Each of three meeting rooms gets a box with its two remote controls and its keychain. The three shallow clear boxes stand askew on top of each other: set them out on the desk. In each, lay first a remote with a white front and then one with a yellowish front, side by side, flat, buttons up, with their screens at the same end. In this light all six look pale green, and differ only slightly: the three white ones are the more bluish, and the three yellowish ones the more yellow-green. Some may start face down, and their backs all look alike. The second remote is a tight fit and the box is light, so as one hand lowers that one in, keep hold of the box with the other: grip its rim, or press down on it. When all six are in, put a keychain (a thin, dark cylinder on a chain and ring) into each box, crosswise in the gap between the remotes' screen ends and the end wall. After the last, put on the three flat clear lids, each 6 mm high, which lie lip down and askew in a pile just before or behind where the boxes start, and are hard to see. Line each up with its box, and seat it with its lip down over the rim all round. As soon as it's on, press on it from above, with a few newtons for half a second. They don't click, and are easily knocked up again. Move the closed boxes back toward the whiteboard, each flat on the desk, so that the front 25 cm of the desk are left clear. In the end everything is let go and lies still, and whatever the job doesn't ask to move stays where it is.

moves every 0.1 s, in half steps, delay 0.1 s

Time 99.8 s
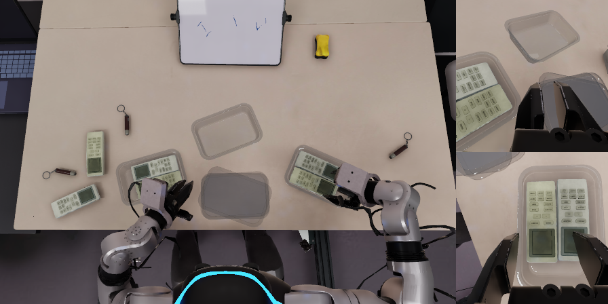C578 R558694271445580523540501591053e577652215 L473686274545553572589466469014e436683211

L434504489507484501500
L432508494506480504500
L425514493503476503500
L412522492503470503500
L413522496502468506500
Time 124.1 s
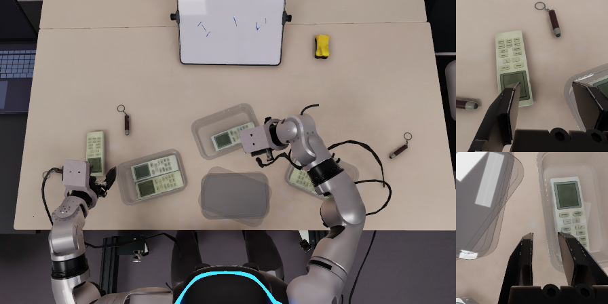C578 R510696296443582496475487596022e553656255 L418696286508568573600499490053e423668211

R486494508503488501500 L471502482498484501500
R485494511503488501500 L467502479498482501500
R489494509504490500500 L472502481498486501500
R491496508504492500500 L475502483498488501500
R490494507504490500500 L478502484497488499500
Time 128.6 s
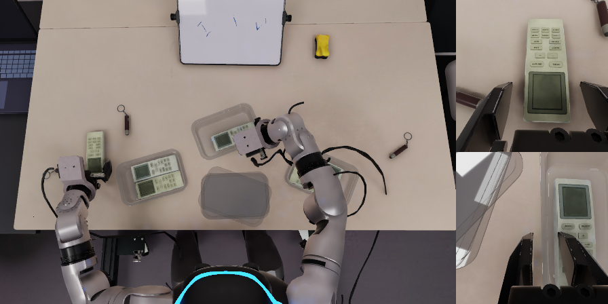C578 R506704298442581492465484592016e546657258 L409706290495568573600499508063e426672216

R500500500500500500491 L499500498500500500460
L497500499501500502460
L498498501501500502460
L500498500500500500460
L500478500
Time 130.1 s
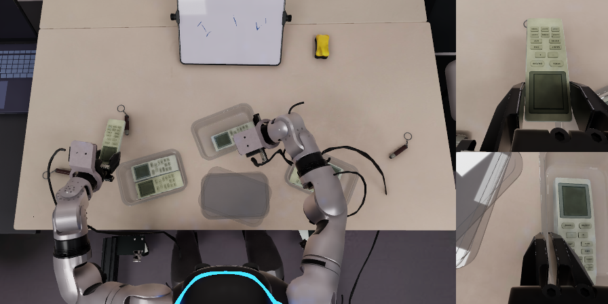C578 R506704298442581492465484592003e546657258 L425694295515569571598498481043e423666221

L559496520502528499490
L566498522500532500490
L554496520500526500490
L557502517500528500490
L565504520500530500490
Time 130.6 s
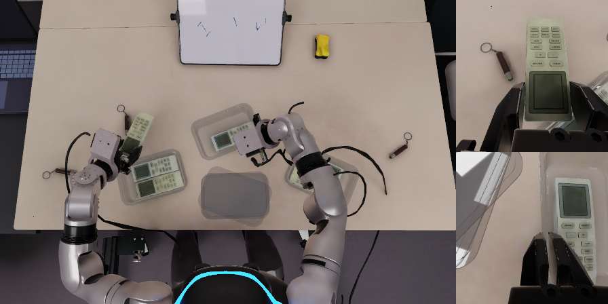C578 R506704298442581492465484592003e546657258 L439694300532568566591497459043e424665227

L556500519502526499490
L560504518500528500490
L567502519500530500490
L558498518502526499490
L559504516500528500490
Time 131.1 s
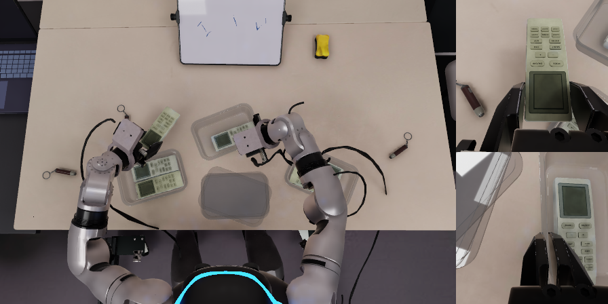C578 R506704298442581492465484592003e546657258 L453693304546568558580497440043e427665235

L567502519500532500490
L559498520502526499490
L558500518501526502490
L567500519501530502490
L560496518502528499490
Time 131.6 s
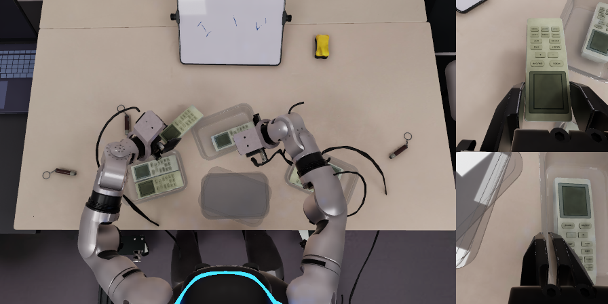C578 R506704298442581492465484592003e546657258 L466694307557568547566497425043e432664242

L557500515500528500490
L557500517501526502490
L562494517503528501490
L537498510503518501490
L530496509502514499490
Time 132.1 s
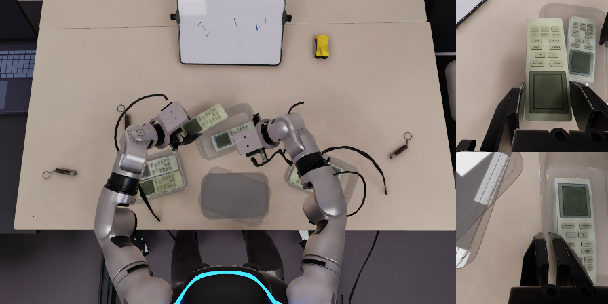C578 R506704298442581492465484592003e546657258 L478694310565568535549497413043e440663250

L533492510502514499490
L538490512504514498490
L530492509503512501490
L525492507503510501490
Re503490503 L525488507503510501490
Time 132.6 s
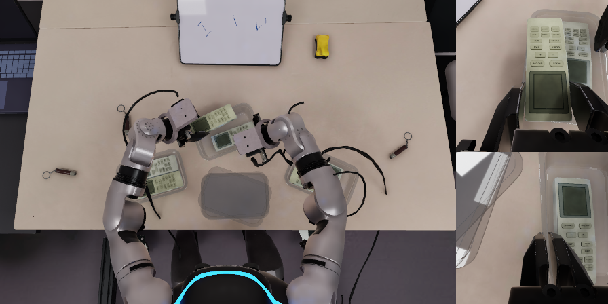C578 R506704298442581492465484592003e546657258 L483695311567568529542497409043e445662254

Re502490504 L526488509504510498490
L526488509504510498490
L523490508504510498490
R503498503 L516490506503508501490
R503498503 L512490503
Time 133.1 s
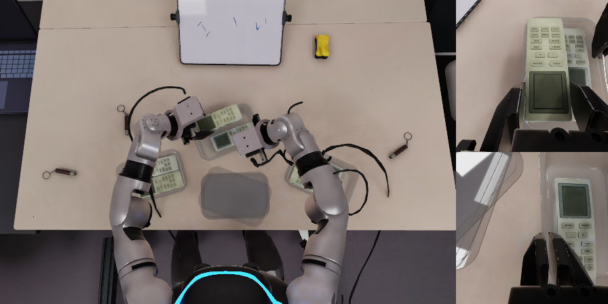C578 R506704298442581492465484592003e546656258 L487695312569568525537497407043e448661256

L511488504
L512488503
L512488503
L512486503
L508490503
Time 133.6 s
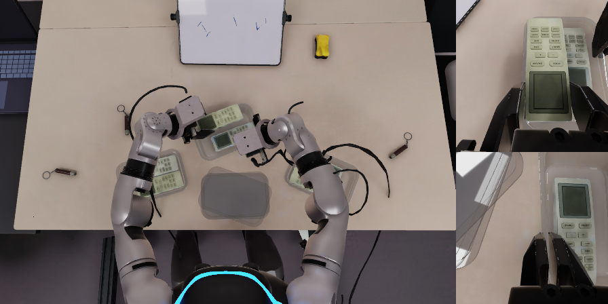C578 R506704298442581492465484592003e546656258 L487695312569568525536498407043e449660256

L504494500
hold
hold
hold
hold
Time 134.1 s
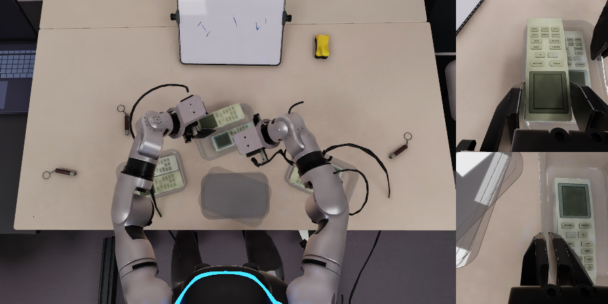C578 R506704298442581492465484592003e546656258 L488694312569568525535499406043e450659257

L509502505494498511490
L519506509489500524490
L518516512483498536490
L508528509483496540490
L497538503487496530490
L488538498492498517490
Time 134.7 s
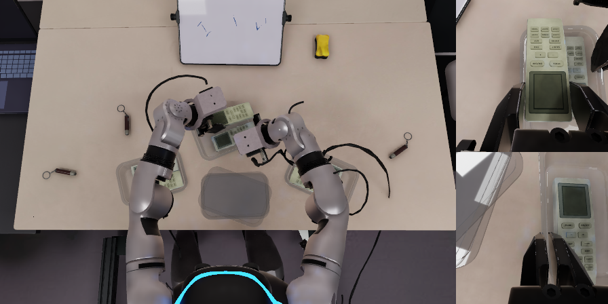C578 R506704298442581492465484592003e546656258 L495694314557580518534498406043e460653261

L480528500497496508490
L488518498
L496516495
L495518493
L495518493
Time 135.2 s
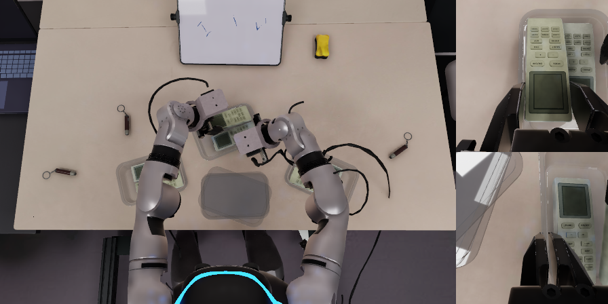C578 R506704298442581492465484592003e546656258 L493698314554583518535497406043e464653261

L499518494
L498518494
L498514494
L497510497
L497508497
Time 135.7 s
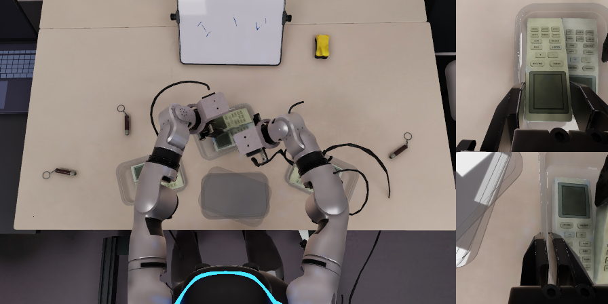C578 R506704298442581492465484592003e546656258 L493700313553583518535498406043e462655261

L497508497
L497506497
L497506499
L497506499
L497504499
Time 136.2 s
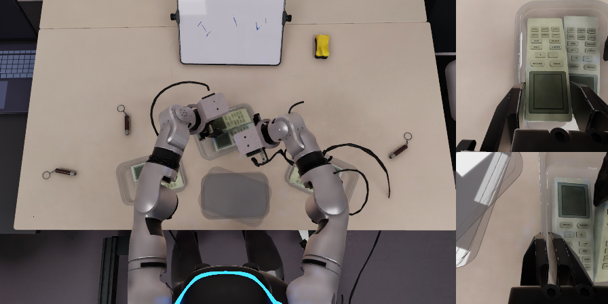C578 R506704298442581492465484592003e546656258 L493701313552583518535498406043e462655261

hold
hold
hold
L500500500500500500514
L500500500500500500511
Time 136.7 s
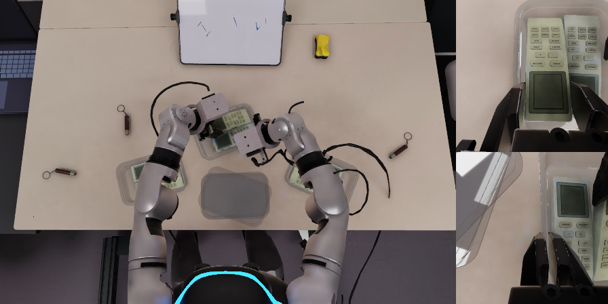C578 R506704298442581492465484592003e546656258 L493701313552583518535498406043e462655261

L498500501500500500508
hold
hold
hold
L502484499
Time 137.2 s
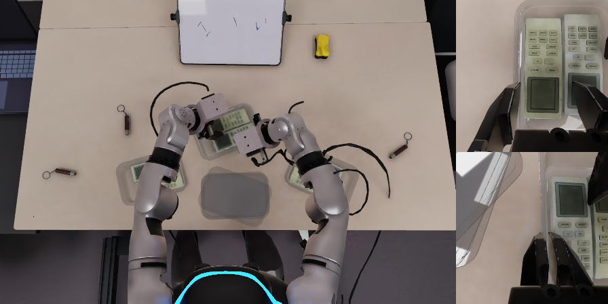C578 R506704298442581492465484592003e546656258 L493701313552583518535498406053e462655261

L502470499
L502458499
L504454500
L504468500
L504484498
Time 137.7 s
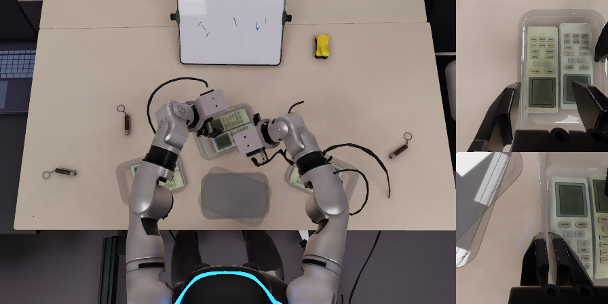C578 R506704298442581492465484592003e546656258 L493695313552584518535498406053e460653261

L502494499
L500496500
hold
hold
R500502500500500500514 L500498500500500500481
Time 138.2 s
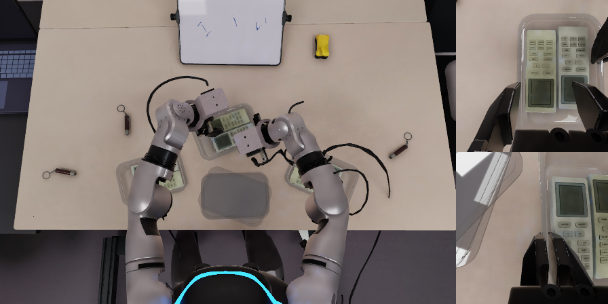C578 R506704298442581492465484592003e546656258 L493694313552584518535498406053e460653261

R500502500500500500512 L501498502500500500481
R500500500500502500508 L501498502500500500490
hold
hold
hold
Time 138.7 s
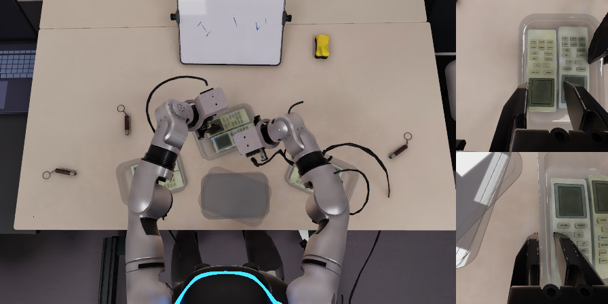C578 R506704298442581492465484592013e546656258 L493694313552584518535498407034e460653261

R502484499 L490502502502498499500
R502468499 L478506505501494497500
R500452500 L469508509500490496500
R492444501 L467510510499488494500
R506446504502516504500 L453512512501484493500
